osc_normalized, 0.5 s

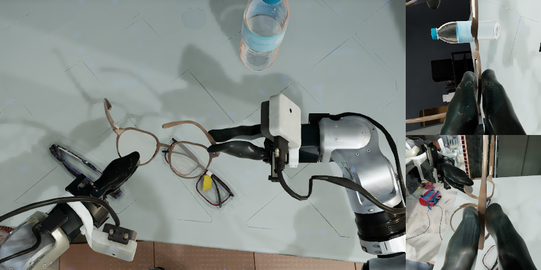R 344 13 187, 14 98 -13, 98 -15 -9, 5. L 335 124 155, 63 -74 -24, -16 19 -97, 3. Camera 158 48 847, 29 -3 -96, -9 -100 0

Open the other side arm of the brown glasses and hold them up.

[-0.017, -0.002, 0.073, 0.318, 0.016, -0.022, 1.00, -0.044, 0.009, -0.071, -0.383, 0.246, 0.044, 1.00]
